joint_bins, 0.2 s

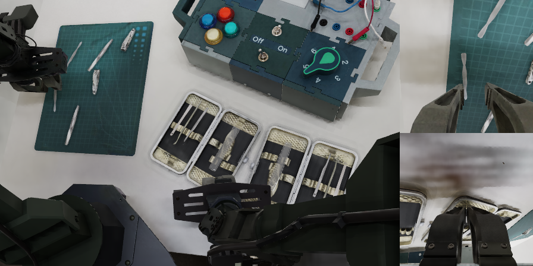R joints 87 31 31 -71 28 -33, 112 107 16, 43 26 -86, -13 97 22, 0. L joints 28 21 33 -1 36 22, 297 447 40, -2 0 -100, 10 -99 0, 22. Camera -4 -1 712, 28 19 -94, 5 -98 -18

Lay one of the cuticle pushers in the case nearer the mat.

128 128 128 128 128 128 0 128 129 128 128 127 128 76
